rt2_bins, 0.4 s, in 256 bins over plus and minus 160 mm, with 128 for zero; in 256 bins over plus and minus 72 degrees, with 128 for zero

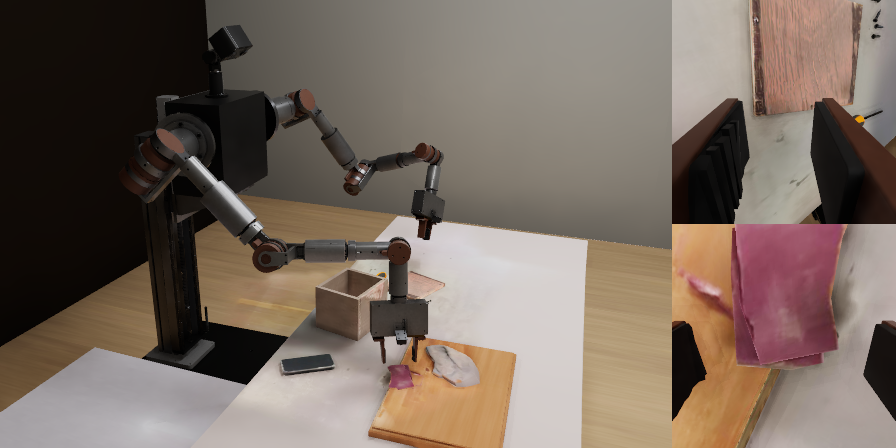R 615 -300 59, 10 -21 -97, -91 -41 0, 72. L 532 359 144, 0 -50 -86, -36 -81 47, 26. Camera 940 -1679 936, -32 88 -34, 94 34 0

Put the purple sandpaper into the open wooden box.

0 129 128 127 128 128 128 0 128 128 128 128 128 128 163
